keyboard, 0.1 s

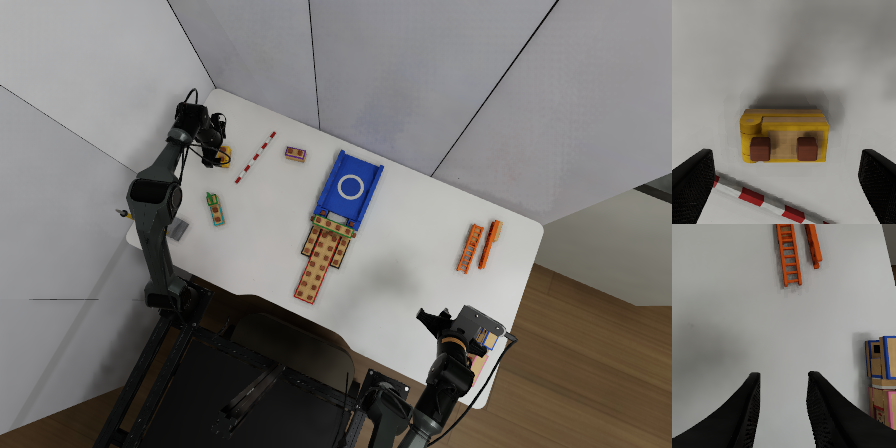R 274 916 -18, 28 85 45, 85 0 -52, 28. L -370 1087 487, 0 100 1, 7 -1 100, 89. Camera 1151, 0 97 22, 100 0 0

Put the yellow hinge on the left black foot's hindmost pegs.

L> f4
